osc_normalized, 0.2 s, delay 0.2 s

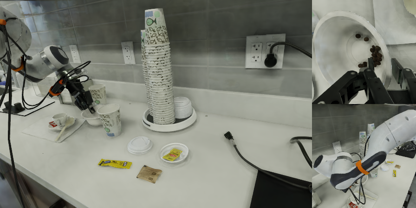R 624 329 37, 6 -52 -85, -9 85 -52, 33. Camera 204 -512 417, 66 64 -39, 65 -75 -12

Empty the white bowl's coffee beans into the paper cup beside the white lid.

[0.008, 0.007, -0.006, 0.009, 0.011, 0.000, 0.81]
